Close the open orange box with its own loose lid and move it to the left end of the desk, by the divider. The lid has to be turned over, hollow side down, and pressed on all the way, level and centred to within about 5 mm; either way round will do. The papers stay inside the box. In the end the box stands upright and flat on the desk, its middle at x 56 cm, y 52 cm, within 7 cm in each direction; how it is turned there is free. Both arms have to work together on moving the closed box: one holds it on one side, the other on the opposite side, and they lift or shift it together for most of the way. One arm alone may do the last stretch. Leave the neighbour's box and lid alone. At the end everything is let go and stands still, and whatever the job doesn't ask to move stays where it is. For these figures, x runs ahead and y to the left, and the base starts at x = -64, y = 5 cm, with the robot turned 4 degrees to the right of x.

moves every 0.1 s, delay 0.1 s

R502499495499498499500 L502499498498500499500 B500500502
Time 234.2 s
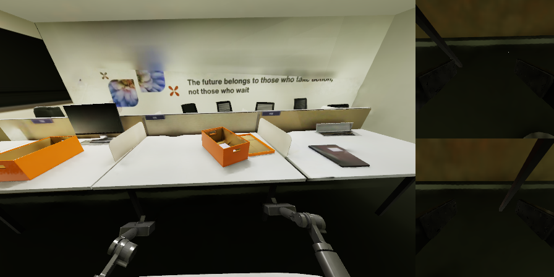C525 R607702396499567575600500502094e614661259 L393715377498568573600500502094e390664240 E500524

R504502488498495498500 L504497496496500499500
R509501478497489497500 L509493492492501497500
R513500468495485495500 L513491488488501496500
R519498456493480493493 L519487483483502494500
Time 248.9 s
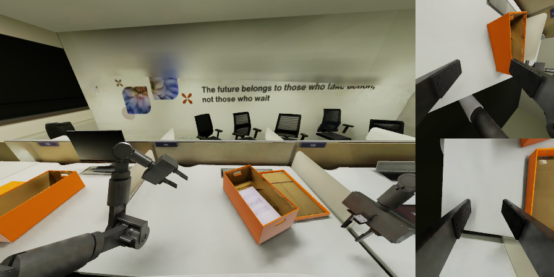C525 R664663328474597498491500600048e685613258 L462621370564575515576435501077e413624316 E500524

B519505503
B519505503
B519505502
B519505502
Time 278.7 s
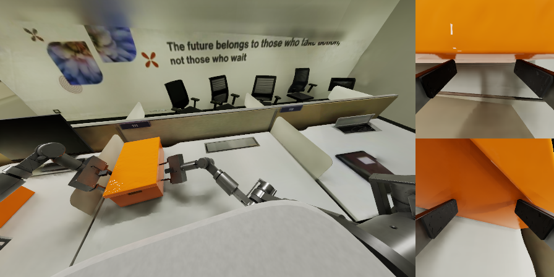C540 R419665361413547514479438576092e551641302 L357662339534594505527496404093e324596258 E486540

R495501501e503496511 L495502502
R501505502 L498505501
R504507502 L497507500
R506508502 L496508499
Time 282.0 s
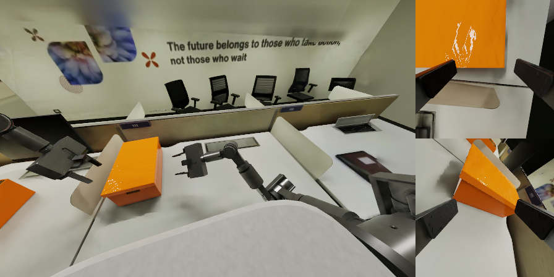C540 R451634351412546514479438576092e575646310 L360622331533594506528496404093e319579258 E486540

hold
hold
hold
hold
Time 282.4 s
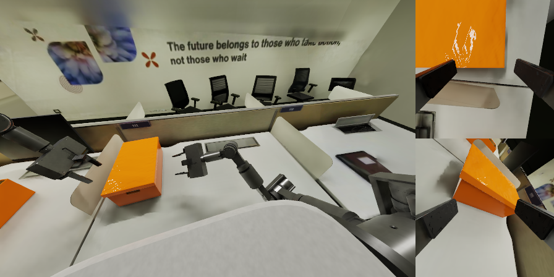C540 R451634351412546514479438576092e575646310 L360622331533594506528496404093e319579258 E486540

hold
hold
hold
hold
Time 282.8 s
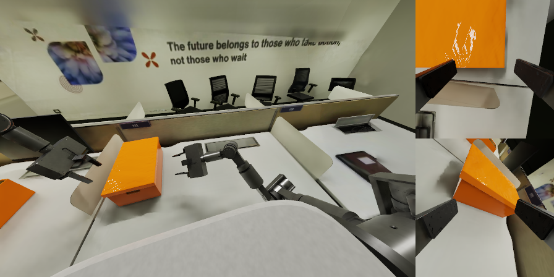C540 R451634351412546514479438576092e575646310 L360622331533594506528496404093e319579258 E486540

done
